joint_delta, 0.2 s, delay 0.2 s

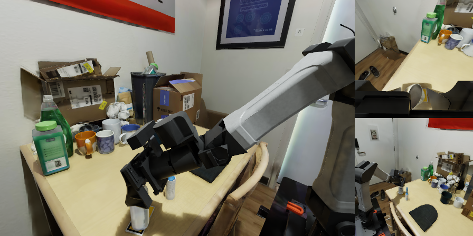R joints 32 97 50 15 4 2, 382 226 111, 75 38 -54, 46 -89 1, 74. Camera 107 409 425, 61 -72 -33, -75 -66 5

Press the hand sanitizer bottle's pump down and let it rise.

R492540814050485512500
